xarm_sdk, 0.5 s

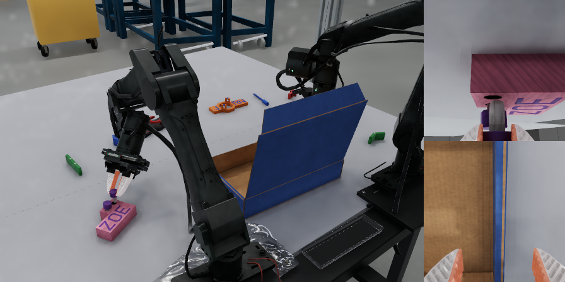R 206 -171 111, 2 -1 -100, -4 -100 1, 45. L 326 375 58, -39 58 -71, -84 -55 1, 18. Camera -404 589 625, 71 -48 -51, -56 -83 0
right.set_servo_cartesian([206.1, -170.8, 111.3, 179.2, -0.9, -2.4])
right.set_gripper_position(421)
left.set_servo_cartesian([326.1, 374.7, 58.3, 179.1, 44.4, -57.5])
left.set_gripper_position(167)

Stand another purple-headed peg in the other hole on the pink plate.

right.set_servo_cartesian([206.4, -170.7, 111.3, 179.2, -1.0, -2.4])
right.set_gripper_position(427)
left.set_servo_cartesian([327.7, 377.0, 57.2, 179.9, 45.1, -57.2])
left.set_gripper_position(36)
